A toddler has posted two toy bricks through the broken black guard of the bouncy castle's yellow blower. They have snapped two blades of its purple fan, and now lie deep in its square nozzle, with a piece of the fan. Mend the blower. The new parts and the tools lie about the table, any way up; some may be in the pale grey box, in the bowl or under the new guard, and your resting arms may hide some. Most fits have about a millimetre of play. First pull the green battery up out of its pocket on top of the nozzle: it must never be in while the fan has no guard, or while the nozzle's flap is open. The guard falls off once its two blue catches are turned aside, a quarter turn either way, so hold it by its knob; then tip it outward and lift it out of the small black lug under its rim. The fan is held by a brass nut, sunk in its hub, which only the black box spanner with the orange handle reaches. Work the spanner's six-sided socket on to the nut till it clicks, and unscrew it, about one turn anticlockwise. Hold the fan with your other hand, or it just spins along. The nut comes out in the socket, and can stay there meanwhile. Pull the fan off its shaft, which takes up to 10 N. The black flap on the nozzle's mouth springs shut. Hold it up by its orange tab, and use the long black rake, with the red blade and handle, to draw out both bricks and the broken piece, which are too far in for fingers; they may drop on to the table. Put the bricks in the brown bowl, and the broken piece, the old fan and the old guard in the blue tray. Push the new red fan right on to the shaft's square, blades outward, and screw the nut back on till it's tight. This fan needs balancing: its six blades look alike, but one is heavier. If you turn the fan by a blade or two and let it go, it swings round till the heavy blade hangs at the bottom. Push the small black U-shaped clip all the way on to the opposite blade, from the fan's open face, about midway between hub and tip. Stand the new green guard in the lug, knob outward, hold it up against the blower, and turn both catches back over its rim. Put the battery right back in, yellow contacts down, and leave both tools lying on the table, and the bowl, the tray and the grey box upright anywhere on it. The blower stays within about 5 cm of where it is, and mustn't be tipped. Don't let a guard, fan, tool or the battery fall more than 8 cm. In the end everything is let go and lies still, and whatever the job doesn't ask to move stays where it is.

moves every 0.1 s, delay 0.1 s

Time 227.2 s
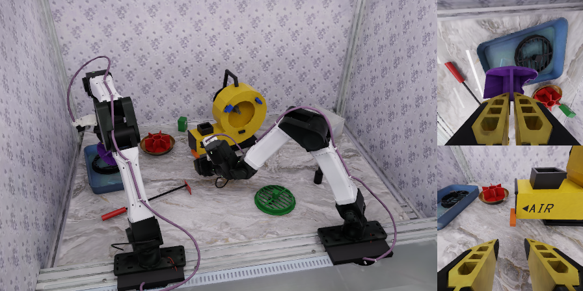C536 R483716530454540579587502550037 L404696525493599508491491599004

R489510524501502499500 L509533494494496499497
R492514524501502497500 L509536497495495499497
R496514516501501496500 L506524502498495501497
R495511512501500497500 L505521505499496502497
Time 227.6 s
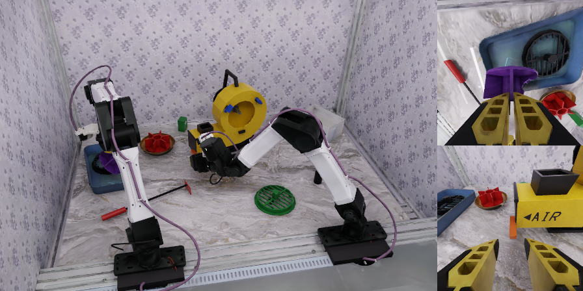C536 R479718538456538581589503546037 L406705522496600503489497599004

R495509511502500497500 L504521504499496502497
R496508509502500497500 L503520501498497501497
R497509510502500496500 L502518499497497501497
R498508510502500496500 L502515499498497502497
